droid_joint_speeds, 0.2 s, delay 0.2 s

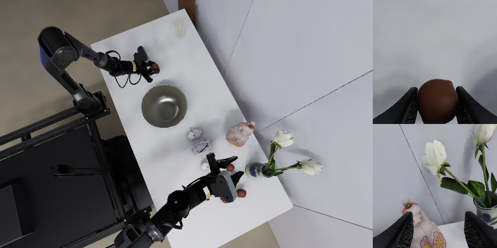R joints 17 79 -52 64 -14 -43, 432 -218 312, 95 10 -30, 0 -95 -30, 48. L joints 14 99 -23 16 -34 -8, 344 355 77, 76 5 -65, 6 -100 -1, 34. Camera 279 -163 953, 10 21 -97, 91 -41 0

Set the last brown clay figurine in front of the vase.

[0.00, 0.00, 0.00, 0.00, 0.00, 0.00, 0.52, -0.49, -0.08, -0.26, -0.26, -0.02, 0.14, 1.00]
